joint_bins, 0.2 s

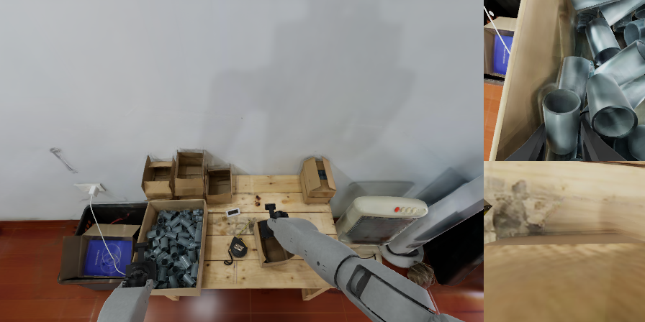R joints -27 -10 60 38 -66 -34 -19, 541 -68 54, 20 8 -98, 11 -99 -6, 28. L joints -14 20 -5 -68 22 24 -14, 394 442 75, 48 28 -83, 18 -96 -22, 29. Torso joints -30. Base. Camera 159 60 1084, 60 -1 -80, 0 -100 1

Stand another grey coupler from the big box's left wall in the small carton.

128 128 128 128 128 128 128 116 128 128 129 128 129 127 128 58 128 128 128 128
